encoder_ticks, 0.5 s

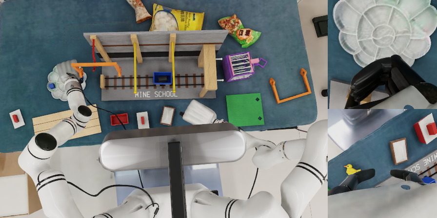R joints 41 -71 -4 -109 -89 56 -43, 306 -108 113, 7 22 -97, 52 83 23, 29, tips 1 100 119, -13 126 147, -18 70 92, -34 75 80, -51 77 69. L joints -61 -93 -7 -57 -4 44 53, 539 333 30, 4 -17 -98, 97 26 -1, 19, tips -2 99 115, 17 119 145, 20 69 88, 37 74 78, 53 78 69. Camera 193 3 1127, 15 -1 -99, -10 -100 0
2510,1235,2006,807,1034,2684,1556,29,1,100,119,-13,126,147,-18,70,92,-34,75,80,-51,77,69,1352,995,1965,1403,1997,2551,2645,19,-2,99,115,17,119,145,20,69,88,37,74,78,53,78,69

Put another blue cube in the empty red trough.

2510,1235,2006,807,1034,2684,1556,35,1,100,119,-13,126,147,-18,70,92,-34,75,80,-51,77,69,1351,996,1964,1404,2000,2554,2644,0,-2,99,115,17,119,145,20,69,88,37,74,78,53,78,69
